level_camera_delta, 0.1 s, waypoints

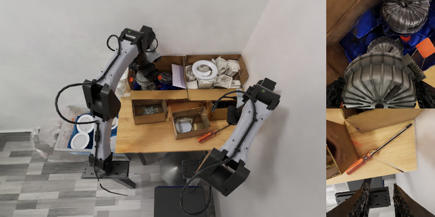R 291 668 302, 2 99 16, 98 0 -18, 32. L -87 666 547, 6 99 15, 77 5 -63, 87. Camera 848, 0 88 48, 100 0 0

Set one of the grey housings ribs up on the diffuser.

R500500500499500501499 L500485499504500498495
